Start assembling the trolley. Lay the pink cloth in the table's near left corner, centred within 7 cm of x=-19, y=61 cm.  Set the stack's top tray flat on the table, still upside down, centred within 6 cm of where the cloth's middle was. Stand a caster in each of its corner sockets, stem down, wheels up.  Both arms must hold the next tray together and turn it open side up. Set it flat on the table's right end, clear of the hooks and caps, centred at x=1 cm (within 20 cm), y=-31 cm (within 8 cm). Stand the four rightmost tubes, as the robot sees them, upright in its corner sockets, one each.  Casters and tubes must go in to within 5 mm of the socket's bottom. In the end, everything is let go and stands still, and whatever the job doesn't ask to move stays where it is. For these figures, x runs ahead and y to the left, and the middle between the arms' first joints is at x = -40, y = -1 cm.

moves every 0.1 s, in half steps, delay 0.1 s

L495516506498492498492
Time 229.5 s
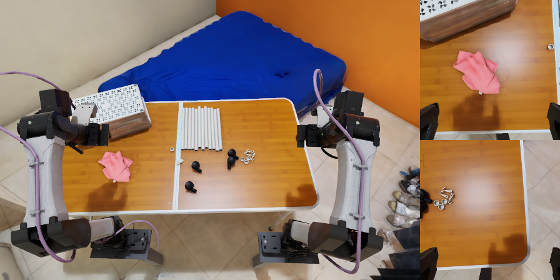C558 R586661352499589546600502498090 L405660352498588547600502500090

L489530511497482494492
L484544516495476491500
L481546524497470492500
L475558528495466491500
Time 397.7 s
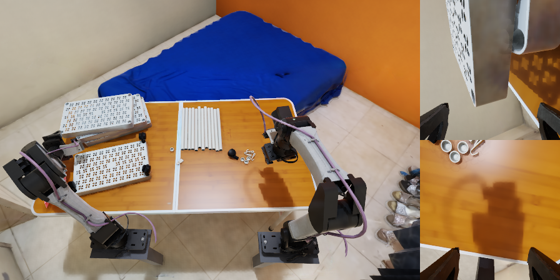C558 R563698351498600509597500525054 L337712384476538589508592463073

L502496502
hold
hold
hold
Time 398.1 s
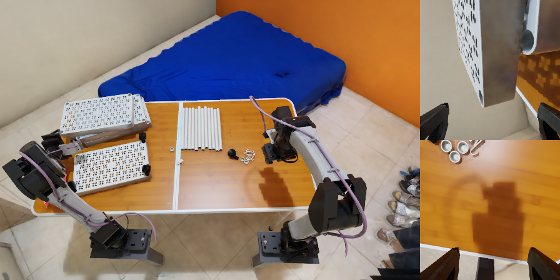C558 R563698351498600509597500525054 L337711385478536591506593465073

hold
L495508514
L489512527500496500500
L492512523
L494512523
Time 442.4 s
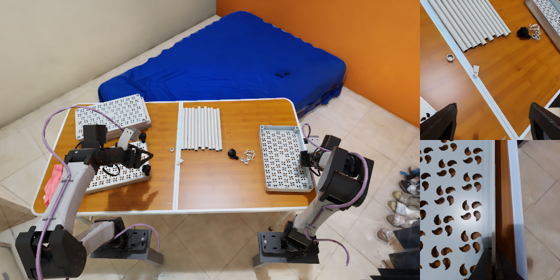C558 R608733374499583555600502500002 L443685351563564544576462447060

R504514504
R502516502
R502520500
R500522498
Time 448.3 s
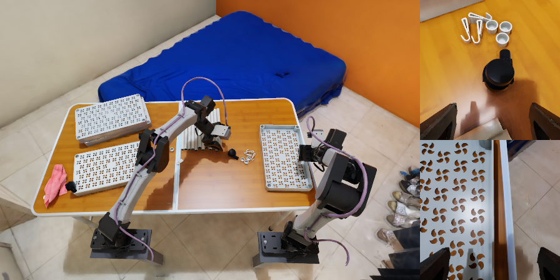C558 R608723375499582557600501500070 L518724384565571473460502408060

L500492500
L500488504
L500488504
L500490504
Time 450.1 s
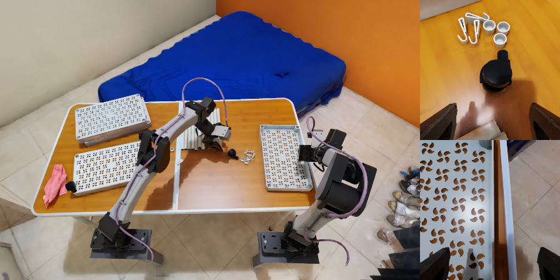C558 R608723375499582557600501500070 L518724383565571472459501409060

hold
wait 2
L513508495502502498500
L527516487502506498500
L538524486
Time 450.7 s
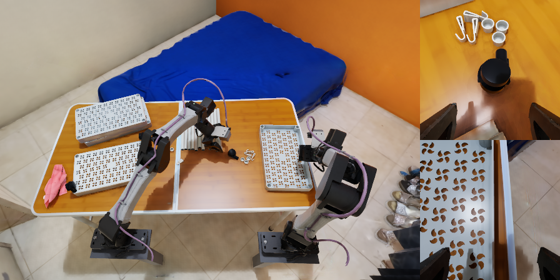C558 R608723375499582557600501500070 L518725383565571471459500409060

L543528488
L535530494
L526536499
L522536500
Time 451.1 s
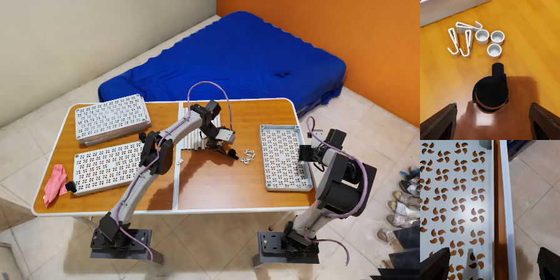C558 R608723375499582557600501500070 L522726380564571470456502410060

L520540500
L519542494
L517544492496496504500
L515544489496496504500
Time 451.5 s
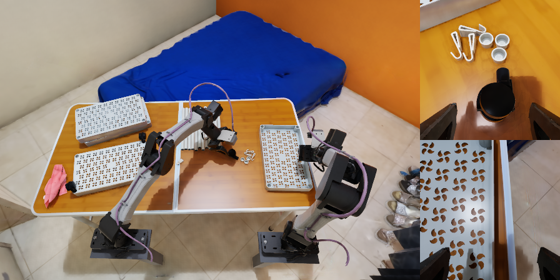C558 R608723375499582557600501500070 L525728380565570471456504410060

L513542491496498504500
L515536493
L512526499
L510526499
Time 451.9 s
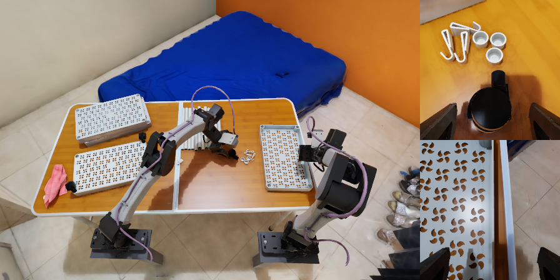C558 R608723375499582557600501500070 L526730378565570470456502410060

L506526501
L506528499
L504526498
L504526498
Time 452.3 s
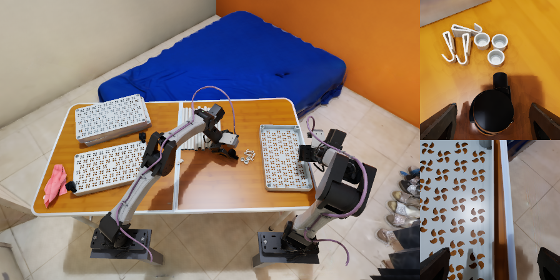C558 R608723375499582557600501500070 L526730378565570470456502410060

L504526498
L502522498
L500512500
L500498504
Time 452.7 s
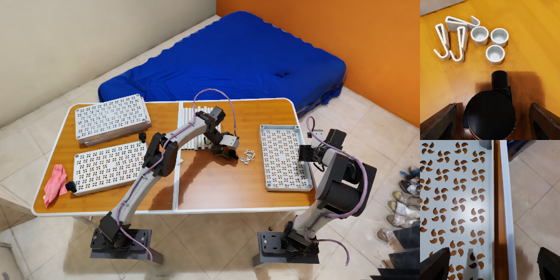C558 R608723375499582557600501500070 L527734377564570469457500410060

L501492506
L500492504
L502492504
L502492504
L502492502
L502490502
L502492502
L502490502
L502490502
L500492502
L500492502
L500492502
L500492502
L500492502
L500492502
L500494502500500500460
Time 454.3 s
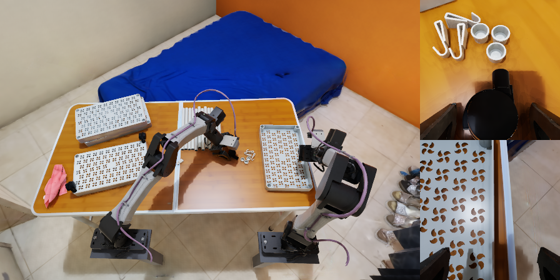C558 R608723375499582557600501500070 L527735378564571469457500410060

L500494502500500500460
L500494500500500500460
L498502498498500502463
L496504496498500502463
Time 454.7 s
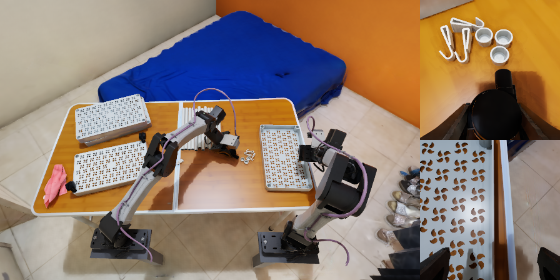C558 R608723375499582557600501500070 L527733378564570470457501410037

L496504498498500502463
L498504498
L498504498
L500504500
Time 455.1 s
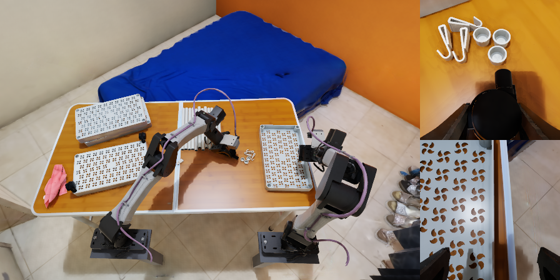C558 R608723375499582557600501500070 L527733378564571470457500410037

hold
hold
L500504500
L500506500
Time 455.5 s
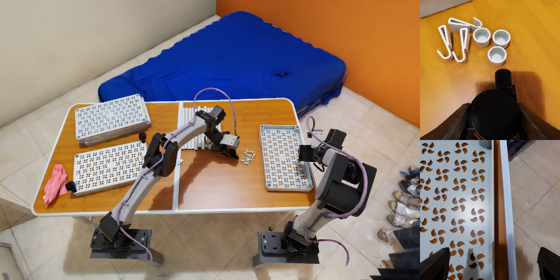C558 R608723375499582557600501500070 L527733378564571470457500410037

L500506500
L500506500
L500506500
L500506500
L498506498
L498508498
L498508498
L498508498
L498508498
L498508498
L498508498
L498508498
L498508498
L498506498
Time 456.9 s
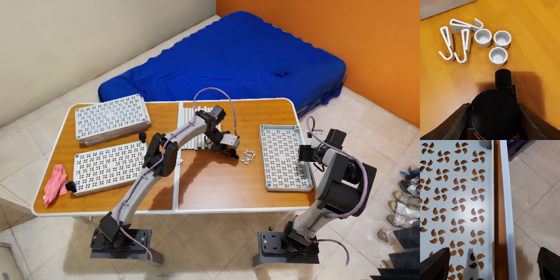C558 R608723375499582557600501500070 L527733378564571470457501410037

L500506498
L500504498
hold
hold
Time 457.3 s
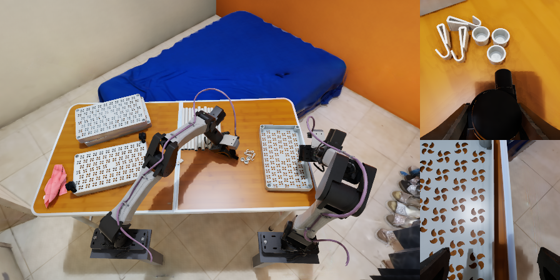C558 R608723375499582557600501500070 L527734378564571469457500410037

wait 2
L494470499498496502490
L488440497493492505490
L482412496491488509490
L486412497493490505490
L475398507493478505490
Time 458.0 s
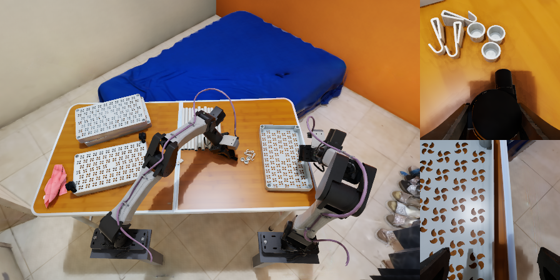C558 R608723375499582557600501500070 L526733376562572468459494409037

L458394514493466507490
L438398516489456513490
L431404523489452513490
R474498513500500502500 L439418524491454511490
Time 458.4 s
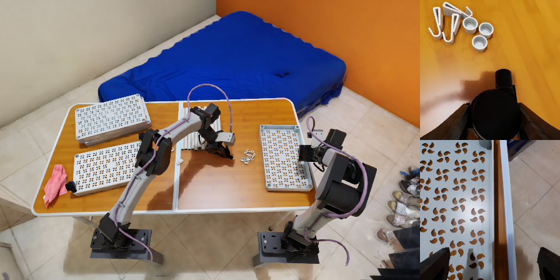C558 R608723375499582557600501500070 L518726375560574469474482405037

R447496529500500504500 L446434517489458511490
R430494537501500506500 L455444511491464509490
R421492542502500504500 L457442510491466509490
R429490545504502504500 L455440511493466507490
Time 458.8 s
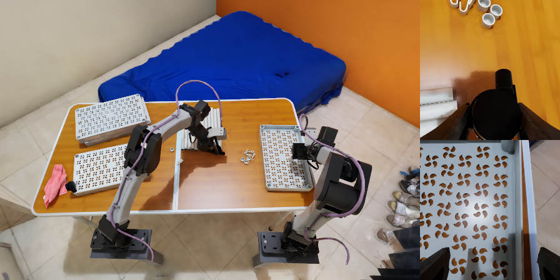C558 R600723378495582557600504503070 L508723376559577474494471404037

R433488547504502502500 L452436513495466508490
R432486551504500502500 L448436513495464508490
R432486555506500503500 L448438513495464508490
R430492555 L449442511495466506490
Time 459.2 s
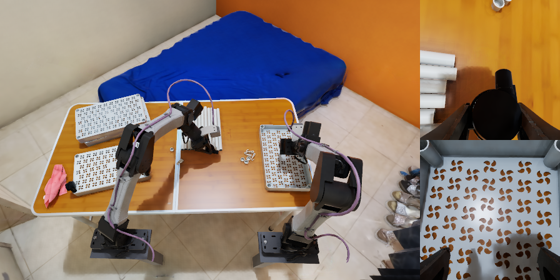C558 R587721383491581557600506507070 L500721375557579477512464407037

R428496551502502502500 L449446511495466506490
R428496553502504504500 L447448511495464506490
R430494553504504504500 L447448511495464508490
R428494551504506504500 L447448511495464508490
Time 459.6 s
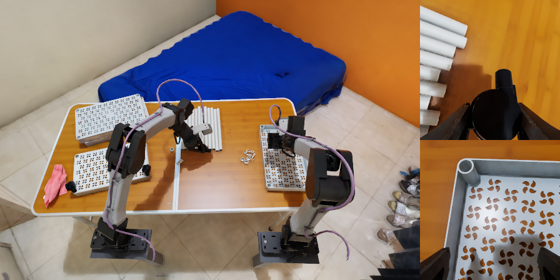C558 R573720389487581558599509510070 L492719375557580481529459414037

R426496551504506504500 L447448509495464506490
R426494553504506504500 L445450506495464506490
R426494553504506504500 L443452506495464506490
R426494553504506504500 L443452508497464506490
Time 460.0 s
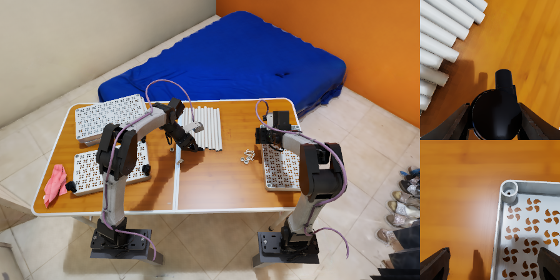C558 R560720395483579558599512512070 L483717375555582484545454423037

R427498549502508504500 L445454508497466506490
R425500549501508506500 L443456506497464506490
R423502546499510506500 L443458506495464506490
R425504543499510506500 L443458504495464508490
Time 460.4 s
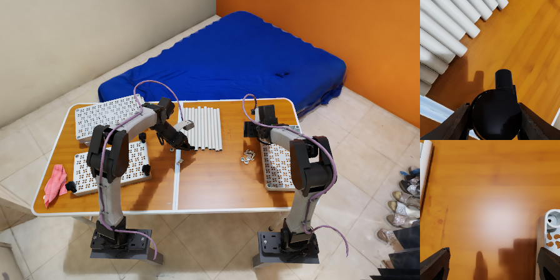C558 R547718402480577560598516512070 L474716375554583489560452435037

R425504543499510506500 L443458506495464508490
R425506541499512506500 L441460502495464508490
R425506543498512504500 L440462498493464505490
R423508542498512504500 L440464498493464505490
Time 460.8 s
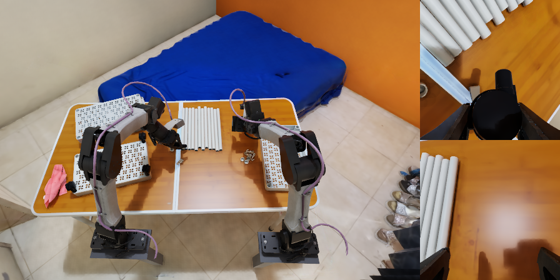C558 R534717409477576561597520511070 L465715375553585493571451450037

R423508542497512506500 L440464498493464505490
R428510537497514506500 L442464496493464507490
R428510537499514506500 L444464496493464507490
R428508539499514506500 L444464496493464505490
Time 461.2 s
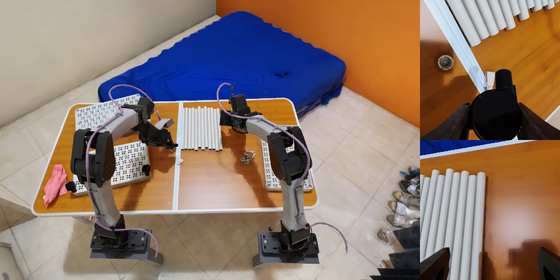C558 R521715415475574562596525509070 L456714375551586497580451466037

R423506542501514506500 L442466494493464505490
R446510533502512502500 L456468494497474506490
R457530526500510500500 L456466494495474506490
R466548519498508498500 L458466494495474506490
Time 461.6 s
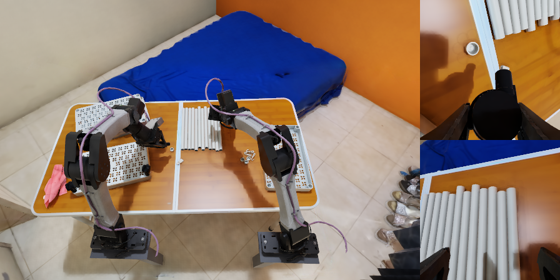C558 R510714420473572565595529507070 L449714375550587501585451481037

R466556523500506498500 L454468493495472506490
R466552519 L454468493497472506490
R474534515 L461468492498476504490
R482512516504504500500 L467468493498478504490
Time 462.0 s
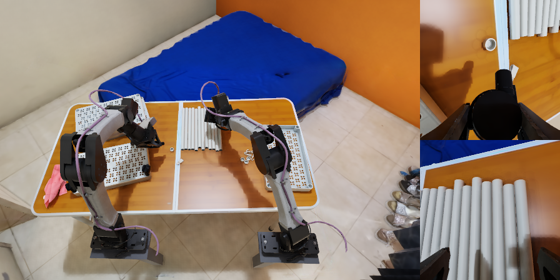C558 R505721422474573563595529505070 L442713375548588503588453495037

R490502515506504501500 L469470493498480504490
R492500515506504501500 L473470493500482504490
R495504514506504499500 L475470491500484504490
R495504514506504499500 L475468493500484504490
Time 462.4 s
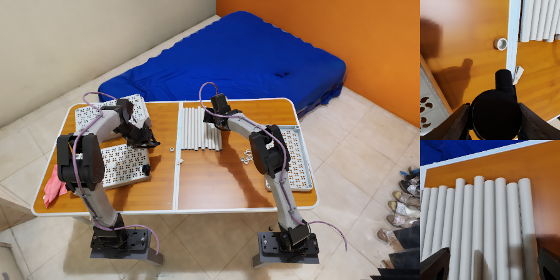C558 R504722422474573563595530505070 L438713375547588505588453504037

R495506512504504498500 L475468493500484504490
R495506508 L477470494502488504490
R496506502 L483470492504492502490
L489470493504494502490
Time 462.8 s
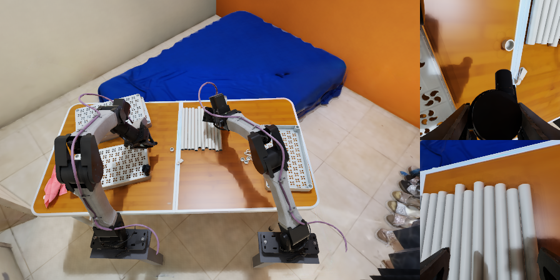C558 R504722424475572565596529504070 L436713375546589506588454510037

L493470493504496502490
L494470495504496502490
L494470495504498502490
L494470495506498503490
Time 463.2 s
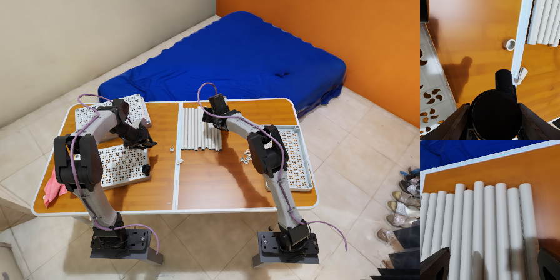C558 R503722424476572565596529504070 L435712374546589506588454511037

L494474497506498503490
L494482499
L496494500
hold
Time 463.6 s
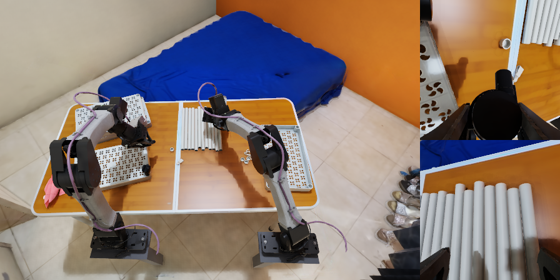C558 R503722424476572565596529504070 L435708374545589509588454510037

hold
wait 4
L476502500494484501490
L450500499488468501490
L428498497484456502490
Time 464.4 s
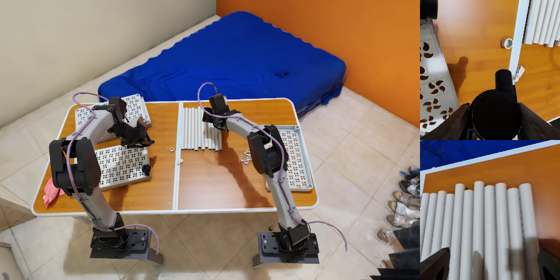C558 R503722424476572565596529504070 L434708374544589509588455512037

L422496494484450502490
L424494494484450502490
L428492495484450502490
L428490495484448502490
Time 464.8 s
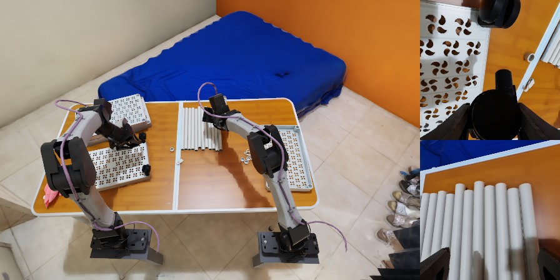C558 R503722424476572565596529504070 L420709373541591512581458540037

L428488497484448502490
L426488498484448502490
L426490498484448502490
L426496496482448502490
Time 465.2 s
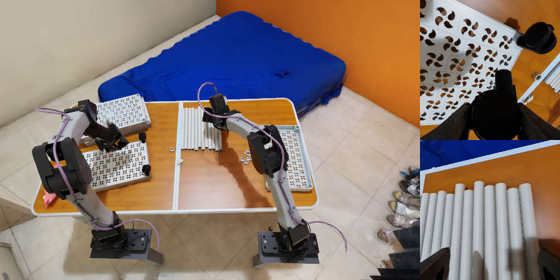C558 R503722424476572565596529504070 L407708372536592516567463564037

L428502495480448500490
L428508495478448500490
L428512493478446498490
L428512493478446498490
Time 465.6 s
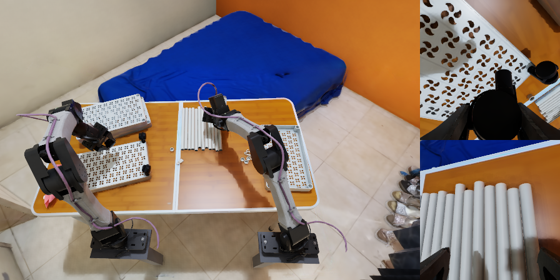C558 R503722424476572565596529504070 L395706371531593519547468582037

L428512493478446498490
L428512495478446498490
L428514493476446498490
L431516491476446498490
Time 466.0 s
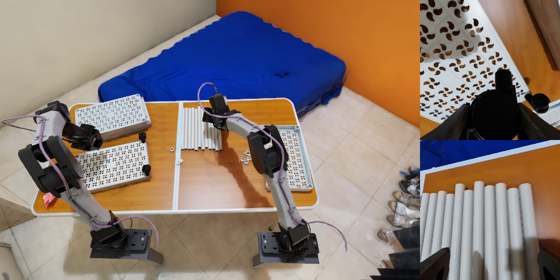C558 R503722424476572565596529504070 L383707370526595519522475594037

L431518491476446498490
L435520489476446496490
L435522489476446496490
L437524487476446496490
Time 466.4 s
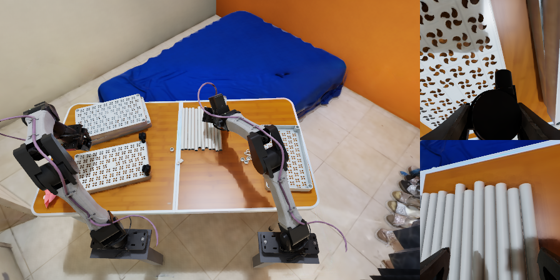C558 R503722424476572565596529504070 L372708370522596518496483598037

L437524486474446495490
L437524489478448496490
L442524494480452498490
L454524493484460498490
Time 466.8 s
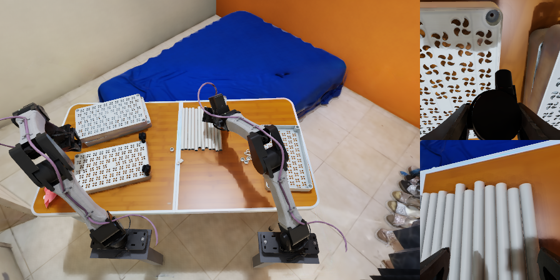C558 R503722424476572565596529504070 L361709370518597516470490595037

L471530493486472497490
L481536492486482497490
L487540493488488497490
L489538493490490497490
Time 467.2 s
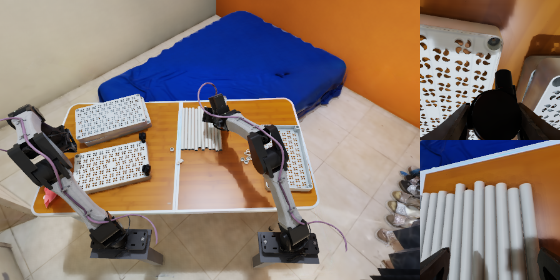C558 R503722424476572565596529504070 L356711369516597515457493590037

L488534495492492497490
L488532497494494497490
L488536497494494497490
L488536499494494499490
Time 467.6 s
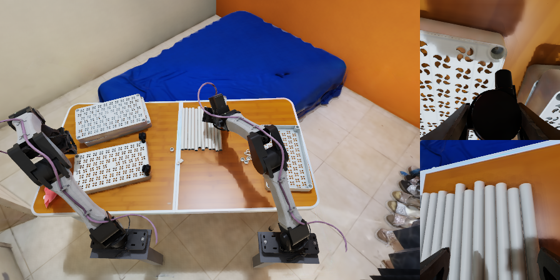C558 R503722424476572565596529504070 L355715369517598513454496588037

L490530499494496499490
L494528497494496499490
L496524498
L496522498
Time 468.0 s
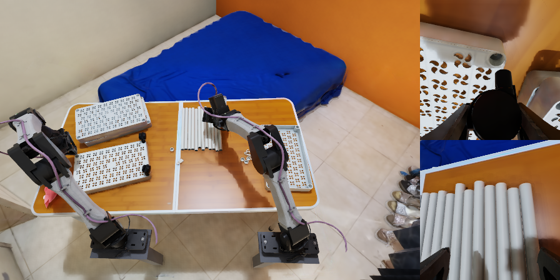C558 R503722424476572565596529504070 L354716369517598513452497588037

L496522496
L496520496
L498518496
L498512498
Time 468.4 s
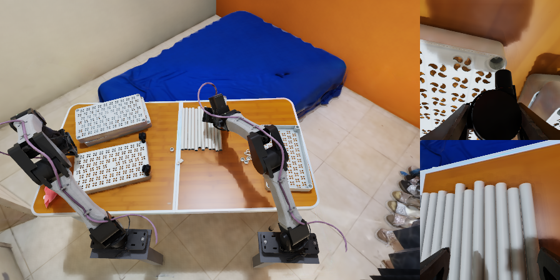C558 R503722424476572565596529504070 L353717369517598512452498587037

hold
hold
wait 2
L504504500498500504490
L508508499495500508490
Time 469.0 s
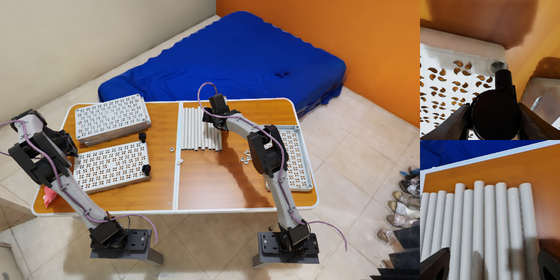C558 R503722424476572565596529504070 L353719369517598511451499587037

L512512499493502511490
L512506499495502510490
L510498505499502510490
L508498503499502506490
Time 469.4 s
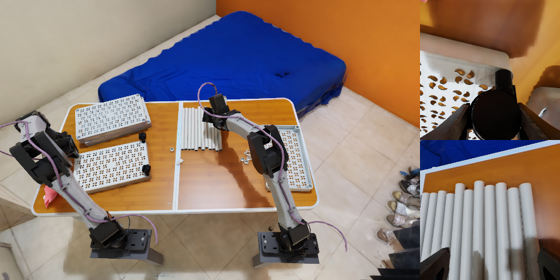C558 R503722424476572565596529504070 L353722368514599508450500587037

L506496503
L506496503
L506496501
L506496503
L506496501
L506496501
L506496501
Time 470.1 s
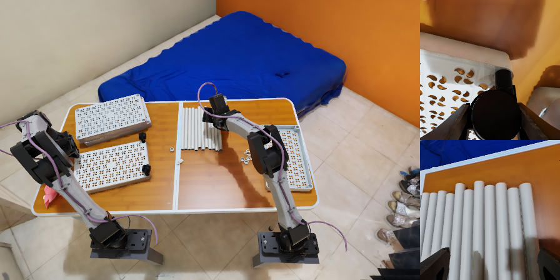C558 R503722424476572565596529504070 L354722368513599507450500587037

L504496502
L502494500
L500492498
L500492498
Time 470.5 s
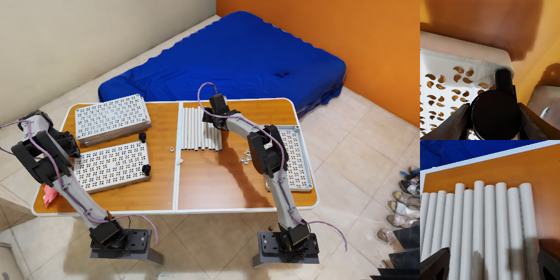C558 R503722424476572565596529504070 L354722368512599507451500587037

L500492498
L500494500
L500494498
L500494498
L500494498
L500494500
L500494500
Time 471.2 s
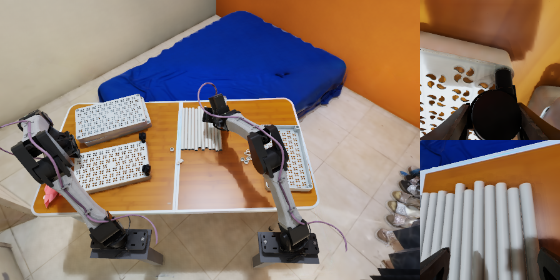C558 R503722424476572565596529504070 L354722368511599507451499587037

hold
hold
hold
hold
hold
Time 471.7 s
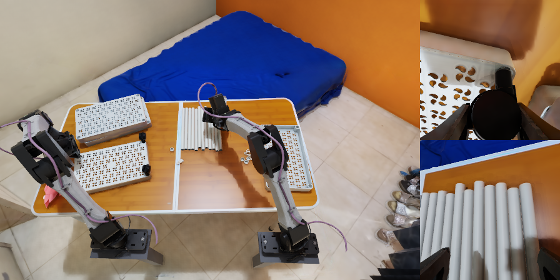C558 R503722424476572565596529504070 L355722368512599507451500587037

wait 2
L500496504
L501496506
L501496506
L499498506
L502500504
L500502504
